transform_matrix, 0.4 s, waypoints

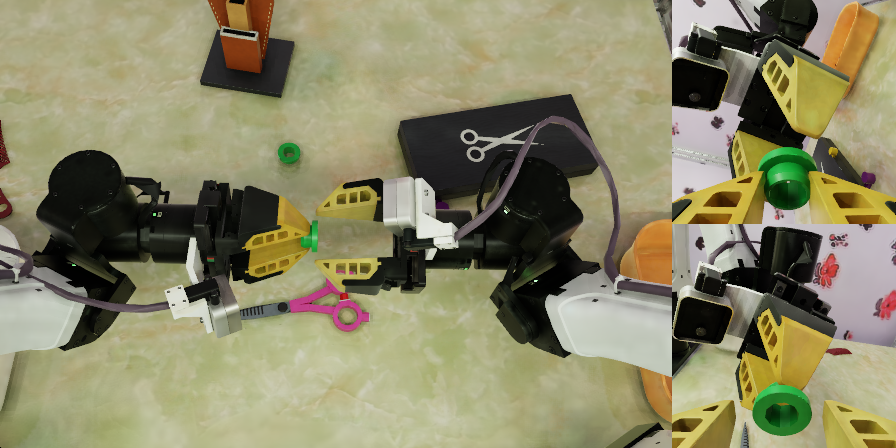R 228 -12 191, 3 100 -3, 99 -2 17, 45. L 230 17 189, -3 -100 0, -27 1 -96, 22. Camera 2 3 707, 42 -4 -91, -2 -100 4
right matrix: -0.168 0.985 0.030 0.228 0.033 -0.025 0.999 -0.012 0.985 0.169 -0.028 0.191; gripper: 0.045
left matrix: -0.962 -0.272 -0.028 0.230 0.025 0.012 -1.000 0.017 0.273 -0.962 -0.004 0.189; gripper: 0.022

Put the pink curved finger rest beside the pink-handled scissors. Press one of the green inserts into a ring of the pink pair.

right matrix: -0.163 0.986 0.042 0.229 0.029 -0.037 0.999 -0.010 0.986 0.164 -0.023 0.188; gripper: 0.046
left matrix: -0.962 -0.271 -0.023 0.229 0.022 0.008 -1.000 0.017 0.271 -0.963 -0.002 0.188; gripper: 0.000
